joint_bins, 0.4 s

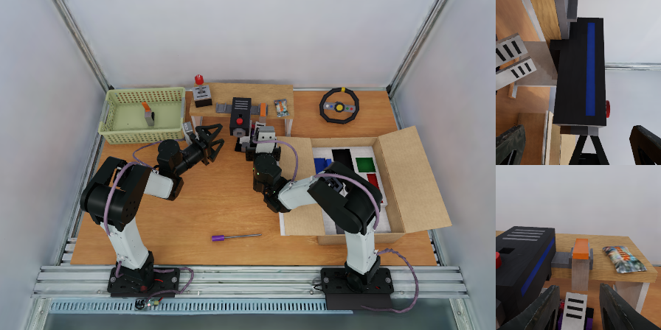R joints 49 112 49 65 49 -3, 407 -38 185, 100 -1 2, -2 -100 2, 30. L joints -17 104 35 69 30 -90, 403 94 170, 68 -73 -1, 1 -1 100, 74. Camera -167 3 961, 50 0 -86, 0 -100 0

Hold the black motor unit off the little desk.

128 128 128 128 128 128 82 123 142 148 122 126 128 207
